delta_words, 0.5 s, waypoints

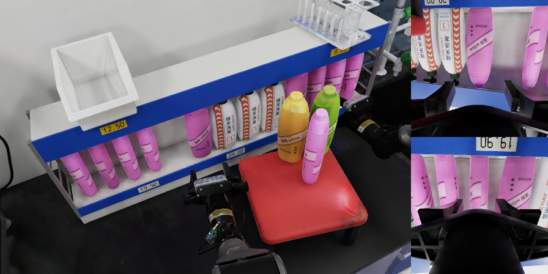R 335 739 830, -44 5 89, -89 1 -45, 55. L -57 685 547, -19 1 98, -98 2 -19, 71. Camera 905, -7 71 70, 100 10 0

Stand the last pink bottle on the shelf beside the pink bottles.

R right 1 down 3 away 1 tipaway 0 close 1 L right 204 up 11 near 52 tipnear 2 cw 24 tipleft 1 open 1
